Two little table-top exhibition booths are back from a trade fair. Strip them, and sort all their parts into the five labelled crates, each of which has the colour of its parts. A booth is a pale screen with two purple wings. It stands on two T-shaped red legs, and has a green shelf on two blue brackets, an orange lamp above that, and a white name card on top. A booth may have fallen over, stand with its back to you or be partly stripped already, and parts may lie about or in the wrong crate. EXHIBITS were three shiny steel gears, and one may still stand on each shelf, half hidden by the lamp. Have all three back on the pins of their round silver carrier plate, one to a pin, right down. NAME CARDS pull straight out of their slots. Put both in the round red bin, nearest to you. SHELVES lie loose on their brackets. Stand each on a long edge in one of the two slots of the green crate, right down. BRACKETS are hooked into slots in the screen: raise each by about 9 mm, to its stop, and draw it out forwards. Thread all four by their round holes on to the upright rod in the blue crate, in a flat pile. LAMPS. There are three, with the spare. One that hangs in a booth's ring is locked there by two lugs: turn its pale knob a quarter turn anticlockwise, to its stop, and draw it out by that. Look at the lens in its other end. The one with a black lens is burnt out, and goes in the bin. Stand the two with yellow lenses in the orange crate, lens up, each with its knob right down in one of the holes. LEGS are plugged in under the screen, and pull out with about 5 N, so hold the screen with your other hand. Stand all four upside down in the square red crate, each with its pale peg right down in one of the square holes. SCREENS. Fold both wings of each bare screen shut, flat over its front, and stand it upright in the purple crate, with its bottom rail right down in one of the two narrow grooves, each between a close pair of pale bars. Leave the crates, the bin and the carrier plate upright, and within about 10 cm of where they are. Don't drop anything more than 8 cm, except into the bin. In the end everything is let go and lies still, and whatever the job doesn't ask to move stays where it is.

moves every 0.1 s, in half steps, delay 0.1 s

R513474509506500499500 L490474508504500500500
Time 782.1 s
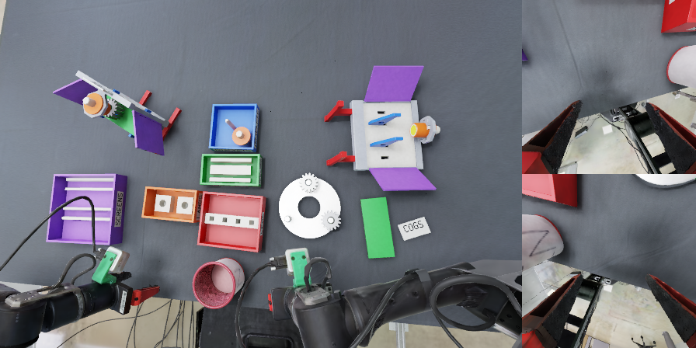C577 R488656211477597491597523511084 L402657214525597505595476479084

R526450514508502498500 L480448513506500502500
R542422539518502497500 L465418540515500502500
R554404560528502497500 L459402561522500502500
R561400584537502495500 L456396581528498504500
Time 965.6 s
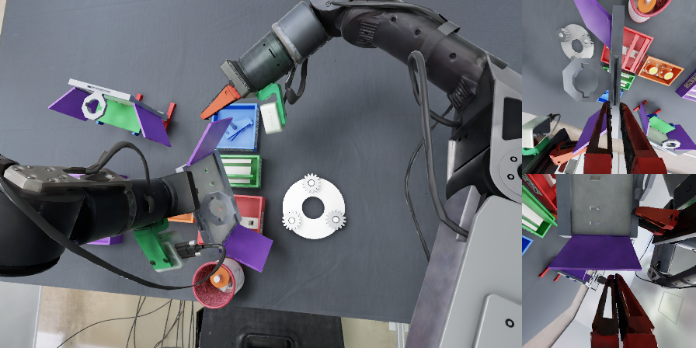C577 R457602288417525451497409459000 L452607261509599514403512479012

R518518464
R540522459
R556522457
R551526450
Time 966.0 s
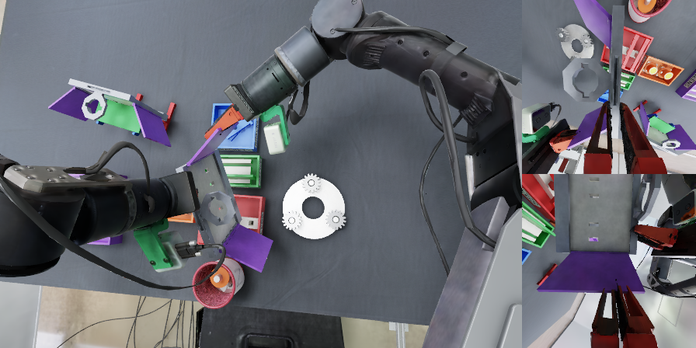C577 R461605280417525450497409459000 L452607261509599514403512480012

R541528443
R519532436
R504532438
R482530443
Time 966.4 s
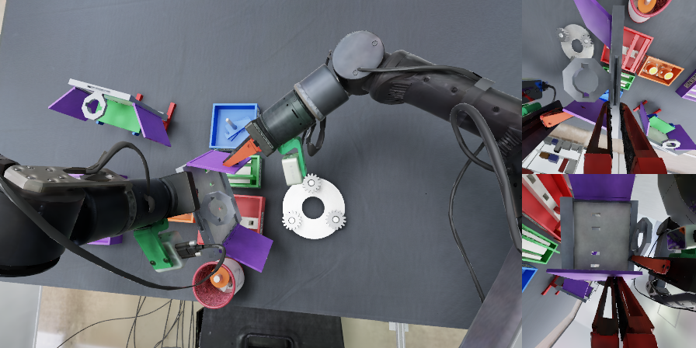C577 R464610269416525451496409459000 L452607261509599514403512480012

R467526448
R463518462
R465514473
R478508486
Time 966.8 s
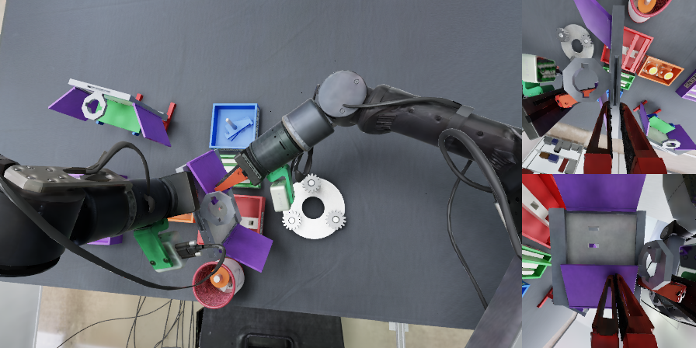C577 R458614262416526453495409459000 L452607261509599514403512479012

R488502490
R495500497
hold
hold
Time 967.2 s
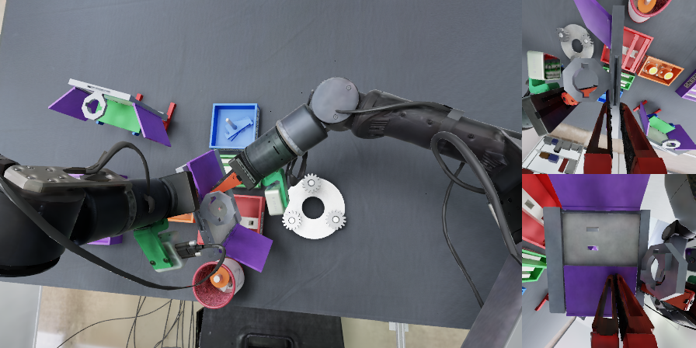C577 R457614261416525451496409460000 L452607261509599514403512479012

R524492511
R552484523502500501500
R583500496502510504500
R606516468502518504500
R617532435498522506500
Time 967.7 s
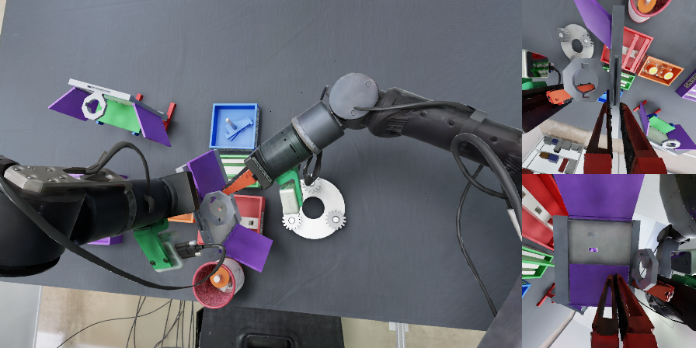C577 R470614257414523455498410457000 L452607261509599514403512479012

R617540425498526506500
R607546410496528507500
R596548402496530507500
R548550398494528506500
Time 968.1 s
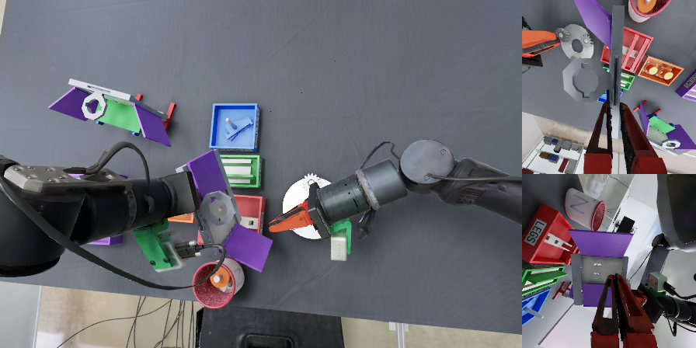C577 R486622240406517471498410456000 L452607261509599514403512479012

R506550397494528506500
R466534424492518505500
R446522451491508504500
R440512476
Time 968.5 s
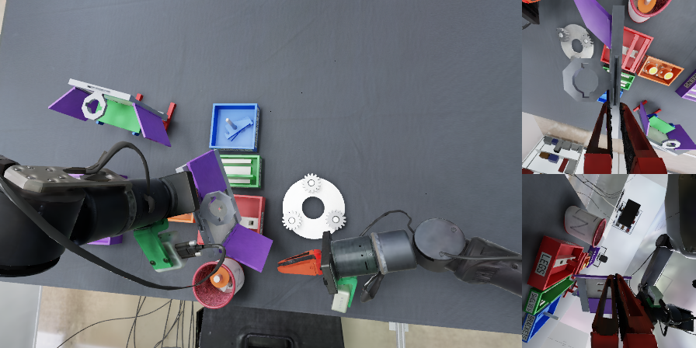C577 R481628229403514482494409458000 L452607261509599514403512479012

R434506481
R452498500
R472488518
R503482540
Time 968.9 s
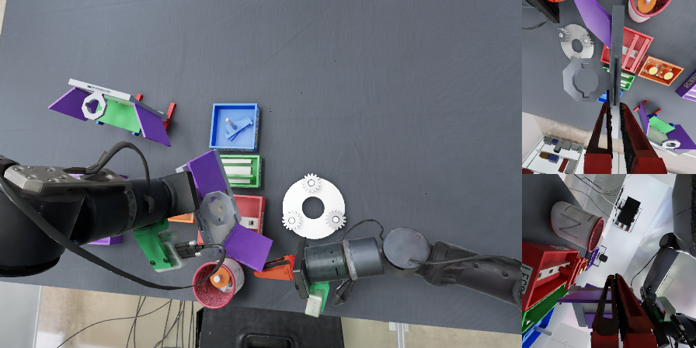C577 R472628227403512481496408460000 L452607261509599514403512479012

R524476556
R522472566
R510470570
R494470569
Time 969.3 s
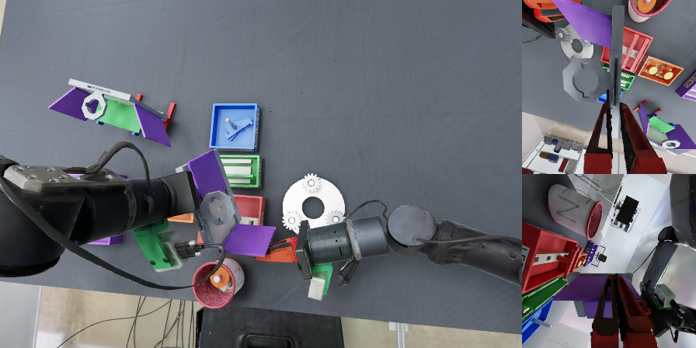C577 R475624238403513481496408460000 L452607261509599515403512479012

R480470565
R463472557
R453476551
R444482536
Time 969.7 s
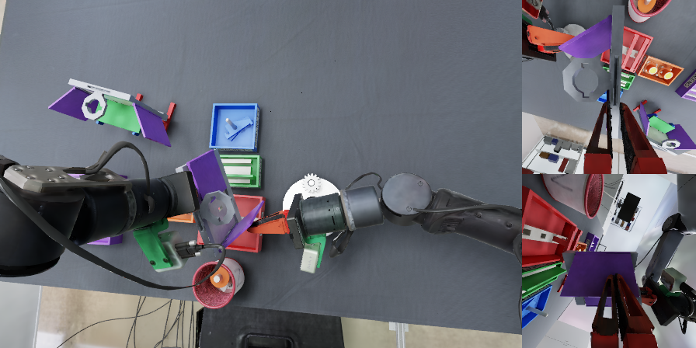C577 R469619249403513481496408460000 L452607261509599515403512479012

R441488526
R446494511
R452498500
R473498497
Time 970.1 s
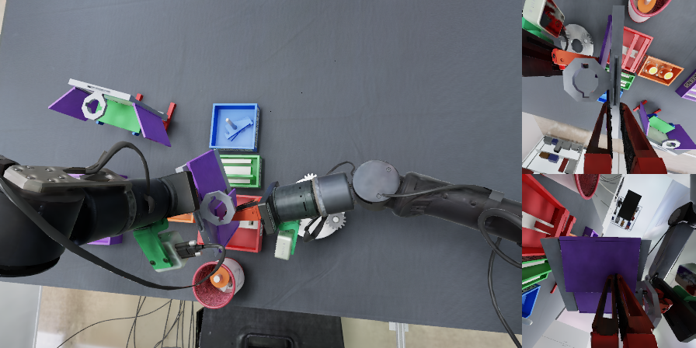C577 R460619252403513482496409459000 L452607261509599515403512479012

R489498498
hold
hold
hold
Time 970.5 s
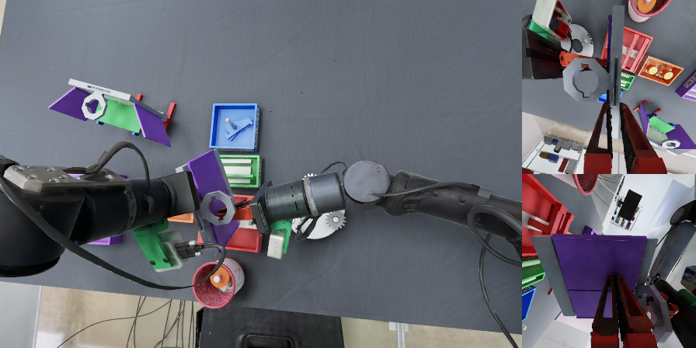C577 R459618251403512481496409459000 L451607260509599514403512479012

R519496507 L472502503499490497490
R539492513 L442504506497478493490
R550492515 L398506508495464490490
R557496522502504497500 L372508511494456487490
R538498515 L359510510492454486490
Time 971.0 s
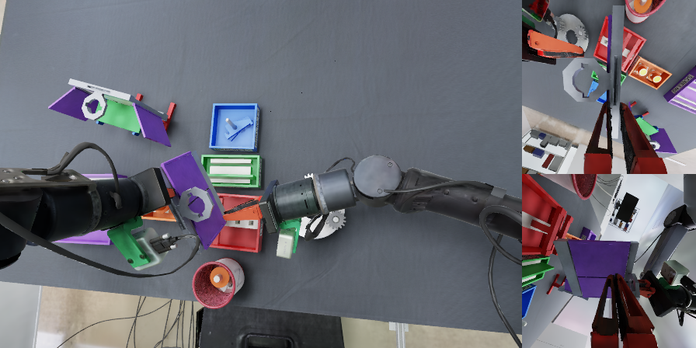C577 R465617252403512479498409459000 L436607261511598514410516460012

R519500512 L357512509492452486490
R508500505 L357514509492452486490
R507500504 L357516509492452486490
R507500504 L355520507492450486490
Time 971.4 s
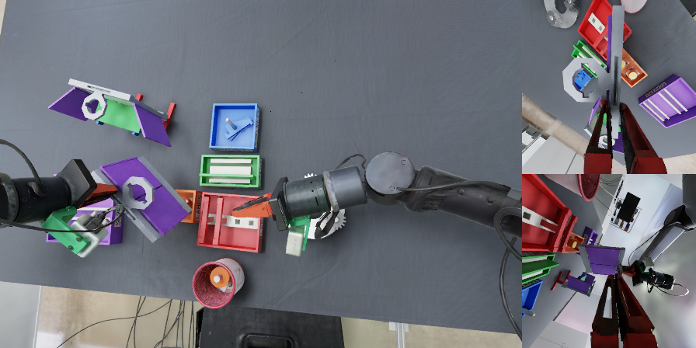C577 R466617253403513480497409459000 L409609262516598513428521434012

R507500504 L355524505494450487490
R507500504 L356528503492450486490
R503500502 L357528501490450486490
L359530502490448486490
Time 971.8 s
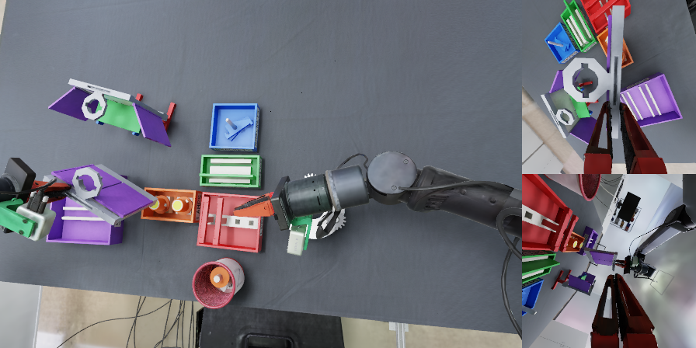C577 R467617253403513480496409459000 L383614263521597515454523414012

L361532502491450487490
L387530499493460488490
L412524496494468491490
L443516497496478495490
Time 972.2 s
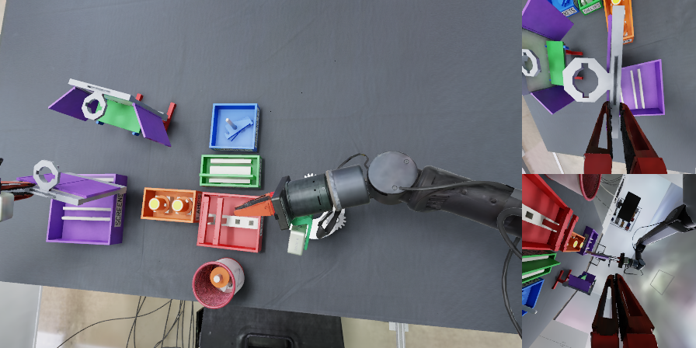C577 R467617253403513480496409459000 L360619264523596517482522404012

L460512496498486496490
L468510498499490494490
L468510498498488496490
L468510498498488496490
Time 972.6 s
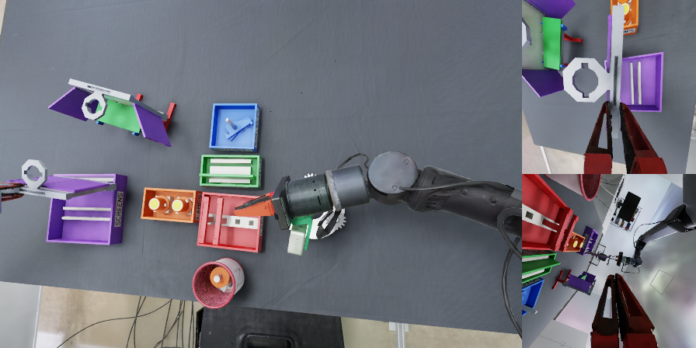C577 R467617253403513480496409459000 L354620264524595518488521403012

L471510498498488496490
L471510498498488496490
L471510498498488496490
L475516498498492496490
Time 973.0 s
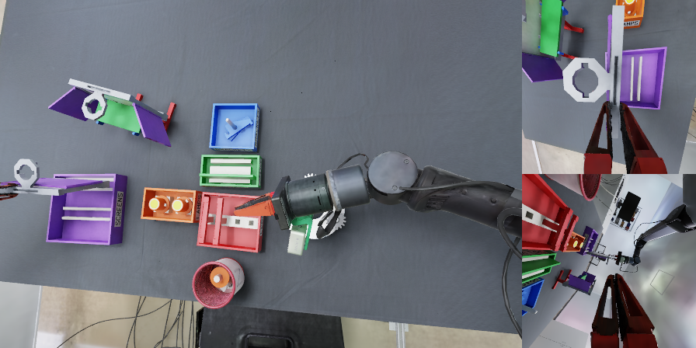C577 R467617253403513480496409459000 L349622264525595519496520402012

L481522500498494499490
L494528498
L502528501
L502524501
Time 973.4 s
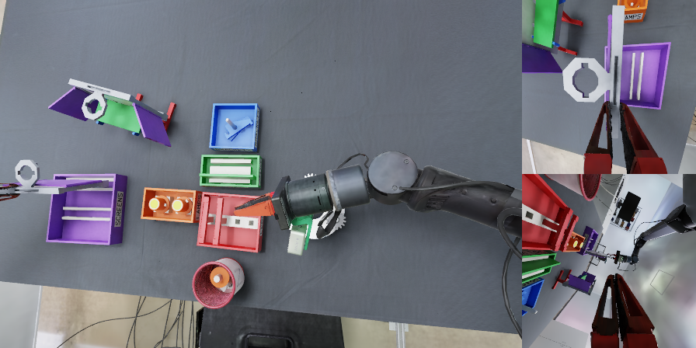C577 R467617253403513480496409459000 L347626264525595519498520402012

L502522501
L503516499
L503514499
L502508501
